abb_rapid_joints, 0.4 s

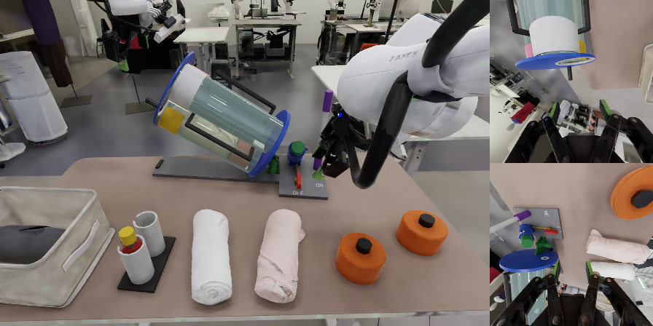R joints 7 -31 15 -148 28 138 99, 427 -204 200, 27 32 -91, -96 13 -24, 60. L joints -15 -3 -7 -94 22 111 80, 610 236 404, 44 19 -88, -87 34 -36, 86. Camera -94 -39 568, 82 1 -57, 0 -100 -2
T_ROB_R: MoveAbsJ [6.9,-30.6,14.5,-147.9,28.3,138.1,99.0], vmax, fine, tool0;
T_ROB_R: g_MoveTo 60.2;
T_ROB_L: MoveAbsJ [-15.4,-2.7,-7.1,-93.5,22.5,110.9,80.4], vmax, fine, tool0;
T_ROB_L: g_MoveTo 86.0;

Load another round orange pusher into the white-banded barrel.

T_ROB_R: MoveAbsJ [4.5,-36.1,16.1,-152.2,21.8,129.5,101.5], vmax, fine, tool0;
T_ROB_R: g_MoveTo 60.3;
T_ROB_L: g_MoveTo 86.4;
